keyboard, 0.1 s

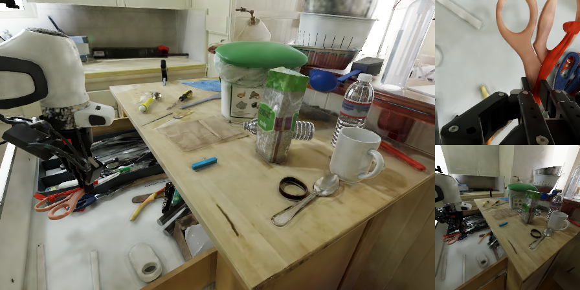R -305 381 473, 0 100 0, -87 0 50, 17. Camera 308, 2 47 88, 100 -4 0

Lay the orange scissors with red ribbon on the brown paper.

> d1 r14 x17
